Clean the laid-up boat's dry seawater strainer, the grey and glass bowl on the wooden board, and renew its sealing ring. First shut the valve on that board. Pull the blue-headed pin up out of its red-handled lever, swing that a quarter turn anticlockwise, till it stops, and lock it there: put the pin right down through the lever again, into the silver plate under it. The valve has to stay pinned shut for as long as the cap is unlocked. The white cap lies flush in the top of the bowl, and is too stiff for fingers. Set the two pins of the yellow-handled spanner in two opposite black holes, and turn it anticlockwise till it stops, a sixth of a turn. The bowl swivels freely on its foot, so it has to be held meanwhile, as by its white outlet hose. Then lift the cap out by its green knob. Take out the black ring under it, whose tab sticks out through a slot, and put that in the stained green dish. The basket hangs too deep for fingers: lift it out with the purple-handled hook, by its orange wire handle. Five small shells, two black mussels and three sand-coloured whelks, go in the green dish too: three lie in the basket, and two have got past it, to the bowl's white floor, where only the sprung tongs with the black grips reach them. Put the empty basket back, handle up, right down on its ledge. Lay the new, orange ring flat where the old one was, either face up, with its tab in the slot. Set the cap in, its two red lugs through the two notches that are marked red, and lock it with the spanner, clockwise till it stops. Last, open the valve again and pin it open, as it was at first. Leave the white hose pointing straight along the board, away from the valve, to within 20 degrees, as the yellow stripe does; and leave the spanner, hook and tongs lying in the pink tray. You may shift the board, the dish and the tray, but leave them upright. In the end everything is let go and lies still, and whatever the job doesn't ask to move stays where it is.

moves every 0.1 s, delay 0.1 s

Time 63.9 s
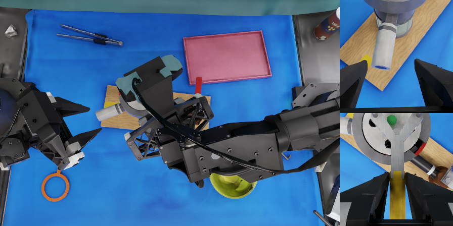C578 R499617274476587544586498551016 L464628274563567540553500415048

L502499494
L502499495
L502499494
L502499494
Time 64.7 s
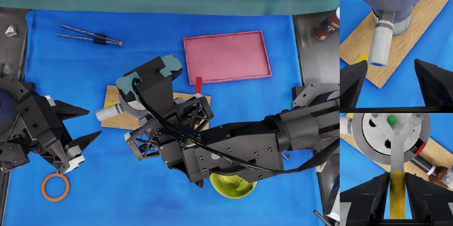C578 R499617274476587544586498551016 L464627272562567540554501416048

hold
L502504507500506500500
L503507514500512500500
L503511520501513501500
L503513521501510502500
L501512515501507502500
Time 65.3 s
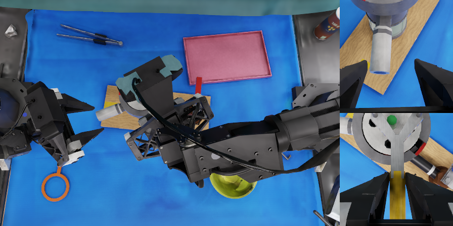C578 R499617274476587544586498551016 L466629275567568531542500409048

L502510510501503501500
L503509507
L504509507
L504510507
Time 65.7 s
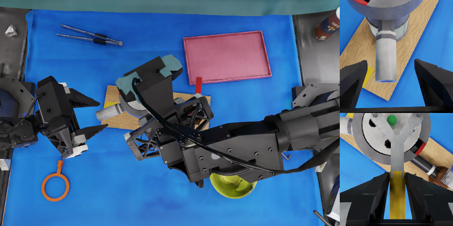C578 R499617274476587544586498551016 L468632277568568528538501407048

L503510507
L503509507
L502506505499500500500
L501503504499500499500
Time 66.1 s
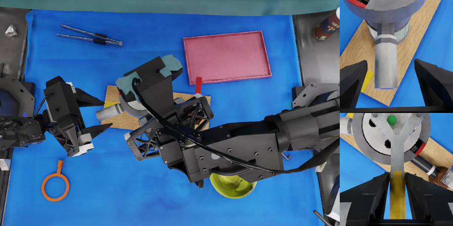C578 R499617274476587544586498551016 L469634278568568528538501407048

L499502503
L498503504
L497504505
L497504505
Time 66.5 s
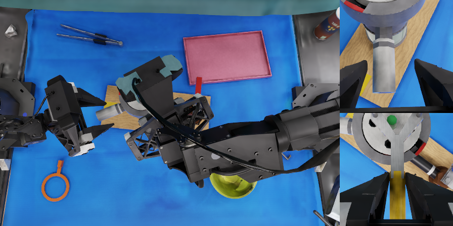C578 R499617274476587544586498551016 L470634278569567527537500407048

L497504504
L496504505
L497503504500499501460
L498501502500499500460
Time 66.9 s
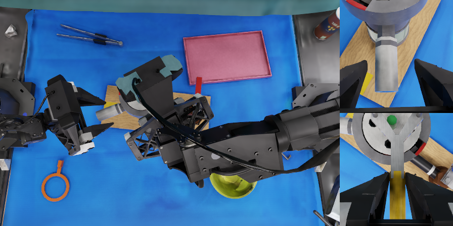C578 R499617274476587544586498551016 L470634279569567528537500407042

L500499500500500500466
L500500500500500500478
L500500500500500500477
L500500500500500500477
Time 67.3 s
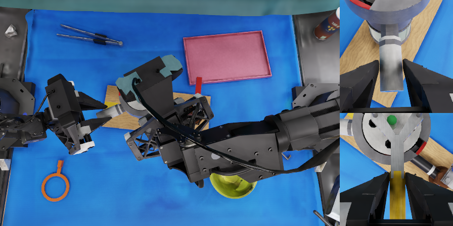C578 R499617274476587544586498551016 L470634279568567528538500407024

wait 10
R496494497499506501490
R492487495499512502490
R493492495499512501490
R496500495500508500490
R498506495500505499490
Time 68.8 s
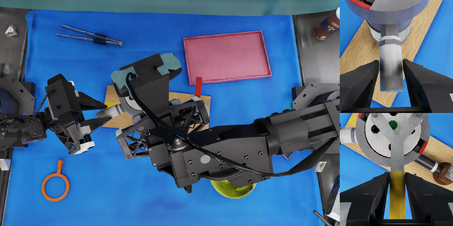C578 R497614274481587545591499541016 L470634279568567528538500407024

R498507496500504499490
R499506496501504499490
R499503496
R499501497
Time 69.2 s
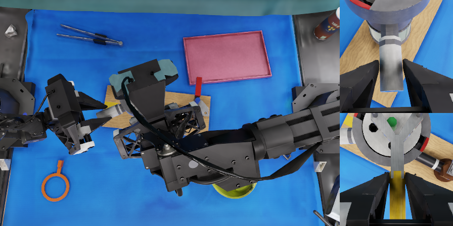C578 R496617273484587547593498536016 L470634279568567528538500407024

R500500497
R500499498
R500499498
hold
hold
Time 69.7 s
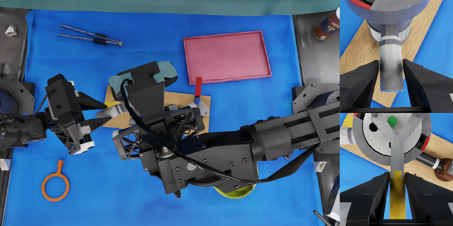C578 R496617273485587547594497535016 L470634279568567528538500407024

hold
hold
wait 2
R500506498500498500490
R501511497500496500490
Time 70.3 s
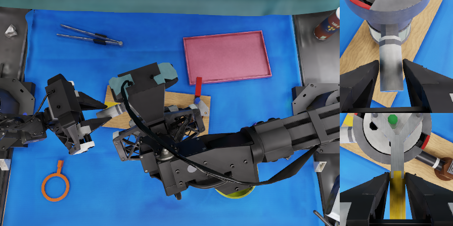C578 R496617273484587547593498535016 L470634279568567528538500407024

R500511496500496500490
R500505498
hold
R502501501
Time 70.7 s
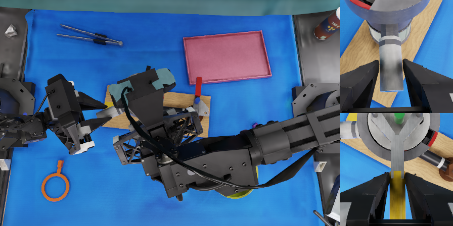C578 R496619271482587546592499538016 L470634279568567528538500407024

R502501501
R502501501
R502504501
R501506501
R501508501
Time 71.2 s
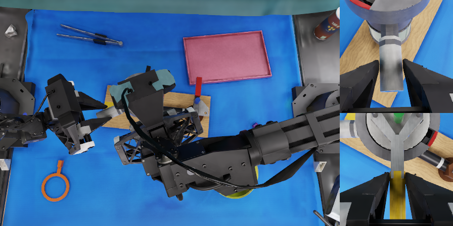C578 R496621271482587547592498539016 L470634279568567528538500407024

R501509501
R501506501
R501503500
R501502500
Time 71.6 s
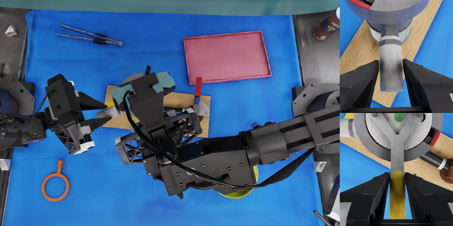C578 R496623272482586547592498539016 L470634279568567528538500407024

R501502500
R505501502497495499490
R508502506495489498490
R510500507494484498490
R510499509494483497490
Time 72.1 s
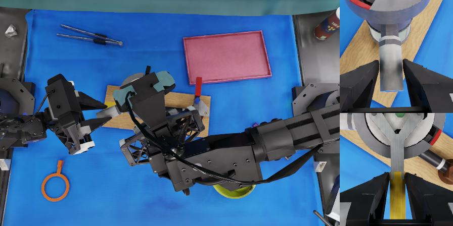C578 R497624272479588543588498548017 L470634279568567528538500407024

R510499509495483498490
R510498510496483498490
R510499509497483499490
R509499510497483499490
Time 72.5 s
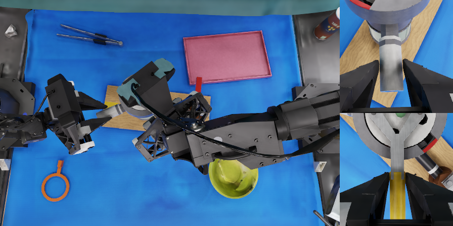C578 R500624274473591533574498567016 L470634279568567528538500407024

R508499511497483499490
R508499512497482499490
R507500512498482499490
R507500512498483499490
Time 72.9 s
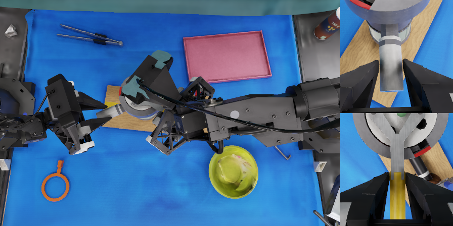C578 R503624277469592524556498583016 L470634279568567528538500407024

R506500512498483499490
R506500512498483499490
R505500513498483499490
R504500512497483499490
